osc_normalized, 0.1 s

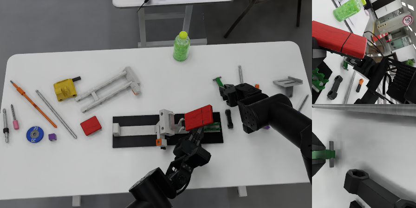R 626 -267 26, 60 21 -77, -33 94 0, 14. L 453 -140 92, 84 -48 -24, -54 -77 -34, 0. Camera 154 25 1107, 37 -2 -93, -6 -100 0

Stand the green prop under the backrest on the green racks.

[-0.021, -0.003, 0.088, 0.000, 0.000, 0.000, 1.00, 0.000, 0.000, 0.000, 0.000, 0.000, 0.000, 1.00]
